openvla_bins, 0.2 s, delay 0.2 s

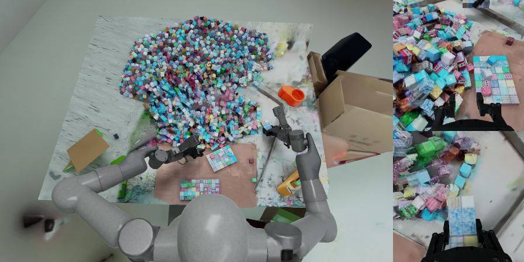R 389 -12 1257, -20 -22 96, 94 -33 12, 40. L 18 83 1172, 72 -16 67, 47 83 -30, 35. Camera 1252, 0 -35 -94

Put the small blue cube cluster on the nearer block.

110 140 119 127 121 112 0 128 128 128 128 128 128 126
